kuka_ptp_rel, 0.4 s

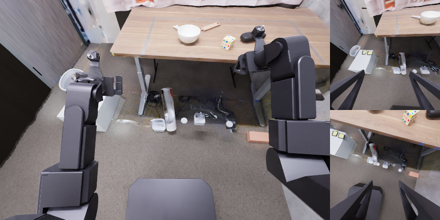R joints -27 18 0 -94 -23 8 89, 631 -278 154, 53 10 -84, 19 -98 0, 60. L joints 8 -10 1 111 4 -2 -61, 582 255 143, 84 6 -54, -2 -99 -13, 99. Torso joints 20. Base. Camera 215 22 518, 52 2 -85, 1 -100 -1

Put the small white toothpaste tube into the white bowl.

R: GRIP(61.7)
SET_base({forward 17.5, left -7.8, turn_left 1.12})
